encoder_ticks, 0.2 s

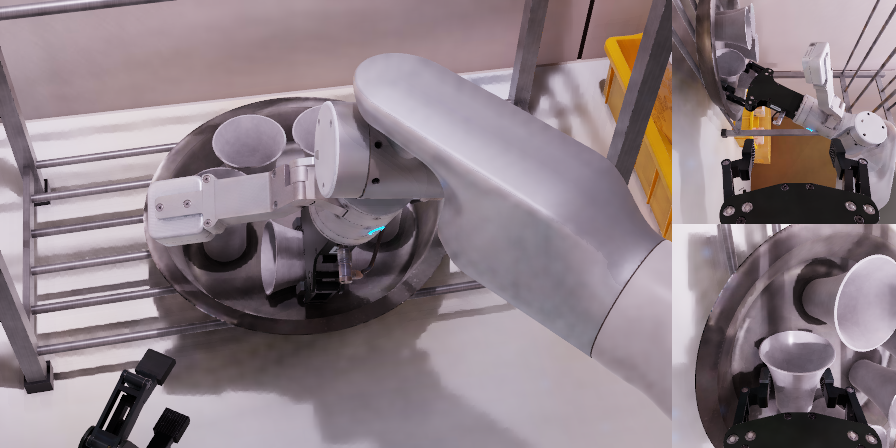R joints 79 1 -78 -42 -3 39 57, 644 1 86, 41 16 -90, 91 -10 40, 47. L joints 11 14 -3 -119 -115 29 21, 469 126 182, 82 -57 1, -1 1 100, 69. Camera 116 76 782, 62 -12 -78, -18 -98 0
2950,2056,1164,1570,2013,2497,2700,47,2169,2209,2011,689,736,2378,2284,69

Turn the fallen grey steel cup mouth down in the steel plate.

2969,2073,1142,1526,2017,2517,2708,1,2169,2209,2011,689,736,2378,2284,69
